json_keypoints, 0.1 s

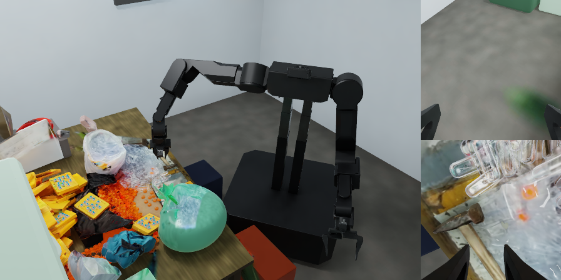R 268 -618 81, -2 -2 -100, 41 -91 1, 33. L 609 279 78, 83 9 -55, 1 -99 -15, 99. Base. Camera 1624 100 1222, -78 -26 -56, -32 95 0
{"right": {"points": [270.2, -615.9, 201.0, 257.1, -594.3, 80.8, 278.9, -642.2, 81.4]}, "left": {"points": [509.5, 268.6, 143.8, 609.7, 220.5, 69.0, 608.9, 338.4, 87.1]}, "base": [0.0, 0.0, 0.000]}

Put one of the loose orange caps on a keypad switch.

{"right": {"points": [298.8, -607.8, 206.0, 288.1, -587.0, 85.4, 303.7, -637.4, 86.9]}, "left": {"points": [509.6, 268.5, 143.9, 609.8, 220.5, 69.0, 608.8, 338.4, 87.1]}, "base": [-0.2, 0.1, 0.000]}
